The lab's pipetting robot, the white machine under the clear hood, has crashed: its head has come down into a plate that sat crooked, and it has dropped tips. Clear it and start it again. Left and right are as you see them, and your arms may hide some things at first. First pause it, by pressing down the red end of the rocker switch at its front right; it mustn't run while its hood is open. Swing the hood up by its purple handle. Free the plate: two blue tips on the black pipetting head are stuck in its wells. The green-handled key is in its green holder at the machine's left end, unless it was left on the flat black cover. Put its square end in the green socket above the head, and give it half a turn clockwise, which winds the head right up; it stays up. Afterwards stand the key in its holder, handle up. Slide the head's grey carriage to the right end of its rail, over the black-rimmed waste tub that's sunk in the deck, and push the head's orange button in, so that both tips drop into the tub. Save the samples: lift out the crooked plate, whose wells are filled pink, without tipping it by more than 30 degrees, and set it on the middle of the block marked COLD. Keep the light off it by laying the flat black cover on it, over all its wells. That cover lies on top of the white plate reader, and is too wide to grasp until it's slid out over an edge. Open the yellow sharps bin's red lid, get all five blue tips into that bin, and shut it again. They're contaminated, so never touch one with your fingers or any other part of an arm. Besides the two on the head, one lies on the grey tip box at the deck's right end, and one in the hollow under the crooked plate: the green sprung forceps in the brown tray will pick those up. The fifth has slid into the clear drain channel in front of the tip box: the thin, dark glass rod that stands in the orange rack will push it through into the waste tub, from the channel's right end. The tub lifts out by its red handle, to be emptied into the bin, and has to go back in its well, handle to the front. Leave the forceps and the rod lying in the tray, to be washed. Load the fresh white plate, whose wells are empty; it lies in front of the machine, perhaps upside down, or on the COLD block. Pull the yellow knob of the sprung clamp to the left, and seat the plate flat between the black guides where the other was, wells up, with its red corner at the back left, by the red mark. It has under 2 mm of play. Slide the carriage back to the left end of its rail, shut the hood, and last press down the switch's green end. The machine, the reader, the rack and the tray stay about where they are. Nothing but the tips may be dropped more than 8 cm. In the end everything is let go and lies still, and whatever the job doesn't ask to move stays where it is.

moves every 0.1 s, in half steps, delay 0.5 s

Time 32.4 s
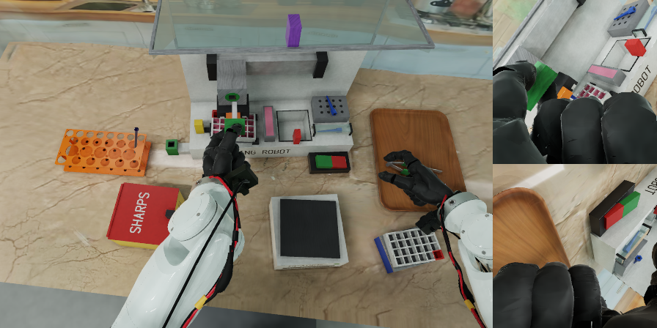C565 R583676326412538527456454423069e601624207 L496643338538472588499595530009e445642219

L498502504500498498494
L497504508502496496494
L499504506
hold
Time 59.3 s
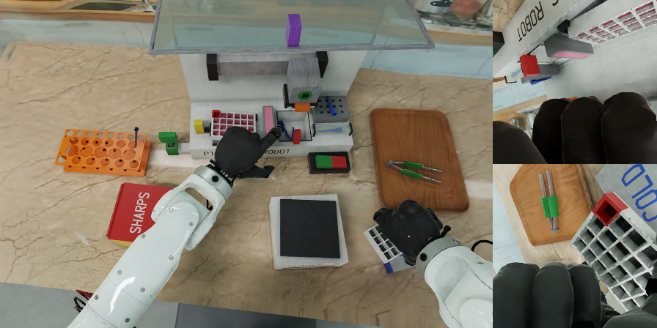C565 R583667295538591514538499408059e620594193 L512663336547581534522452585064e432640227

R445488511500472500490 L448494503517508533500
R447488511502472500490 L448496503515508535493
R447488509500472502490 L450494503515508535493
R447488509500472502490 L450494505517508535500
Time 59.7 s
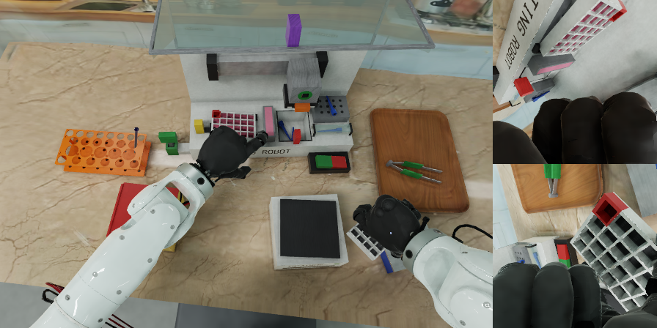C565 R570665298534591523558498419059e620598198 L499664336525587542542451577059e420636228

R447488509502470500490 L450494505515508535500
R444490507500470500490 L450496505515508535494
R444490505500470502490 L450494505517508535494
R444488505500470502490 L452496503515508533500
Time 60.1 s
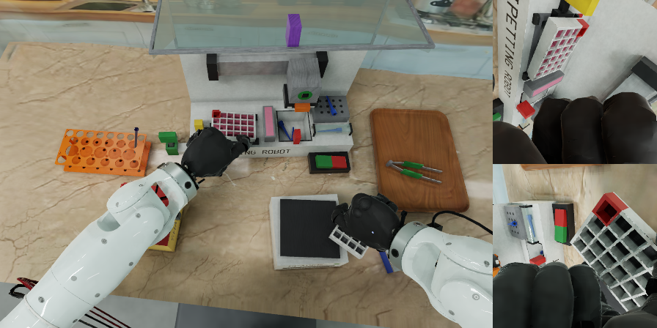C565 R559663299528592529575498433059e619601202 L488664336506586551558456568051e410631229

R446490503500470500490 L452496505513508533500
R444490505502470500490 L452496505515508535492
R442492503500468502490 L452494505515508535492
R442494501500468502490e493500555 L454496502513508535500
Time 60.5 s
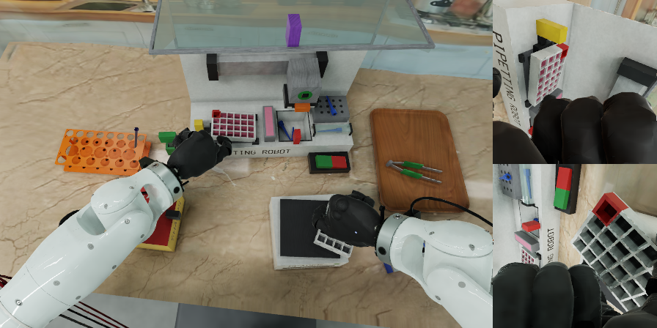C565 R549661300522592534586498450059e617605207 L479663337490580559571464561047e404626230

R444494501500468500490e493494559 L456496504515510535500
R446496501500466498490 L456496502515510535500
R444496501500466500490 L456498502513508533500
R442498501500466502490 L458498502513508533500
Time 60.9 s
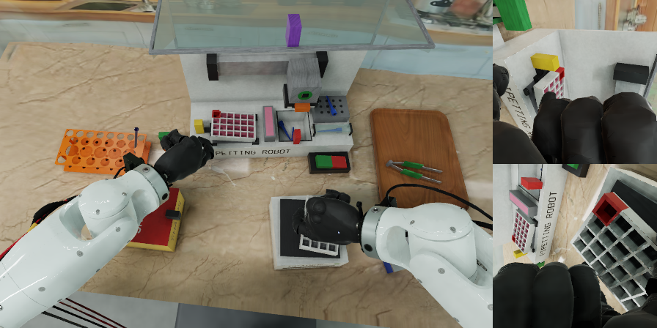C565 R536659299512592538597498474059e615608216 L468664337473567569583479552037e396619231

R444500499500464500490 L458496502515510535500
R444504499500464500490e479484570 L458498500513510535500
R444506499500464500490e477480573 L458498500513510533500
R448510501502462498490 L460498498513512533500
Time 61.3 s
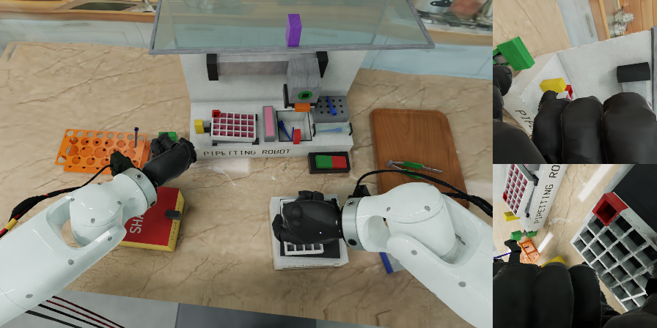C565 R525659298503592539600497499059e612609227 L458664338462550578589496545037e391613231

R444510499502460500490 L460500498513512533500
R446516499500462500490 L476500498508506519500
R448520501500462500490 L492500501
R450524501500462500490 L502496502
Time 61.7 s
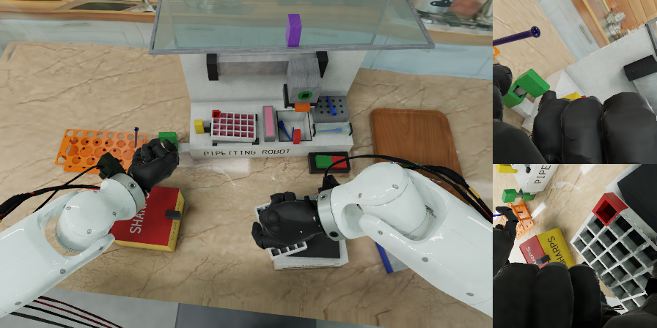C565 R514660297492592537597498525059e607608239 L449664338458531585591515539037e387608231

R452526503500462500490 L502496502
R454532502500462498490 L502496502
R456538504500462498490 L502496502
R460542506500464500490 L502496502e497490510
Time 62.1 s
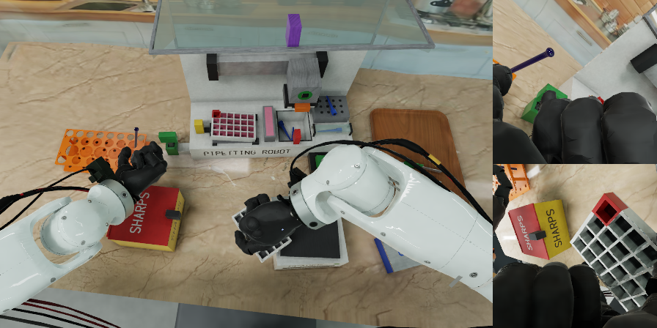C565 R503663295482592534586498552059e599606251 L444664338458520589589527536037e385604231

R465546507500466500490 Le497490510
R469550507500466498490e414486542
R471550509500468498490e407484537
R481552512502474496490
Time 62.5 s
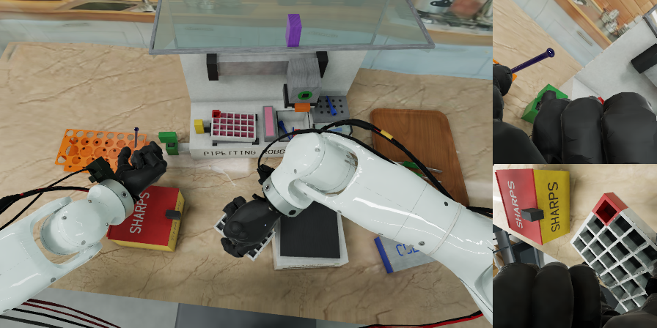C565 R494670295473592527568498574059e586605262 L444664338458520589589527536037e385604231

R485554509502482498490
R490546503500492500490
R496536498
R500520498e482494504
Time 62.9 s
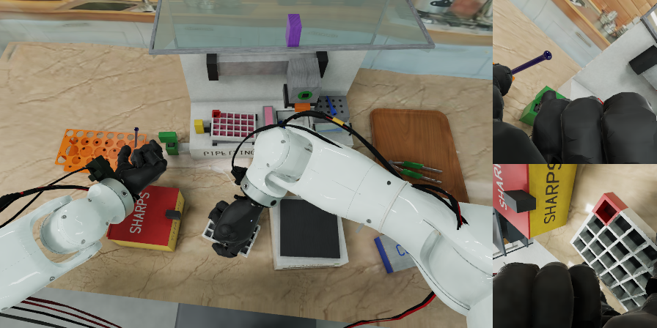C565 R488679296467592519547499588059e571604269 L444663338458520589589527536037e385603232

R498508496e491490507
R502502504
hold
hold
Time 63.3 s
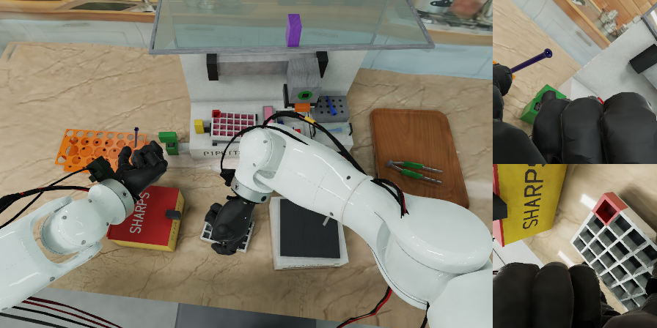C565 R487688298466592517540498592059e559605271 L444663338458520589589527536037e385603232

hold
hold
hold
hold
